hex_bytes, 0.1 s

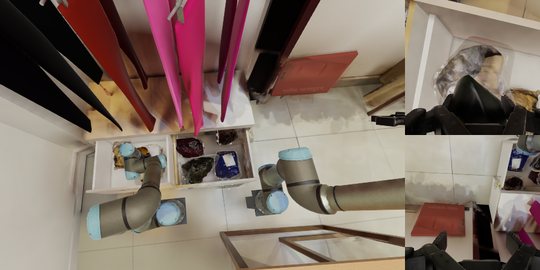R 660 661 294, -4 88 48, -99 2 -14, 88. L -407 1345 269, 0 100 0, -95 0 -30, 73. Camera 1764, 0 95 32, 100 0 0

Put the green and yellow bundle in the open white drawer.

8008008008008008000007D279080D80080786251D
